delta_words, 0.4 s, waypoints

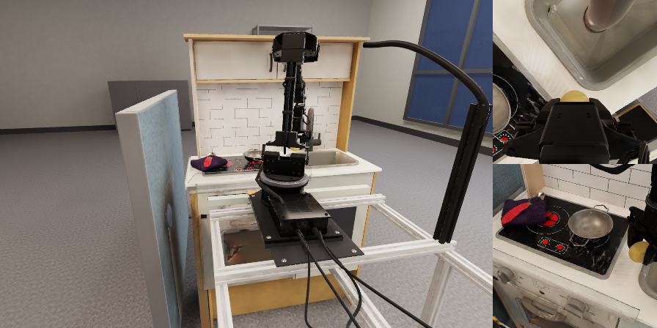R 170 227 836, -1 100 0, 89 1 -45, 34. Camera 364, 0 33 94, 100 1 0

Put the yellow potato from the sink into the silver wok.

R left 113 down 6 away 36 tipaway 1 ccw 1 tipright 1 close 6
